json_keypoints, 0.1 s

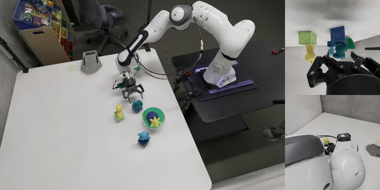R 568 12 99, -13 92 -36, -99 -11 8, 87. Camera 679 550 1040, -15 -52 -84, -96 27 0
{"arm": {"points": [583.2, -98.8, 142.1, 621.3, 17.9, 94.9, 514.9, 6.5, 103.1]}}

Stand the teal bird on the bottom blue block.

{"arm": {"points": [583.0, -121.2, 198.6, 618.4, -3.8, 151.1, 512.3, -16.8, 161.4]}}
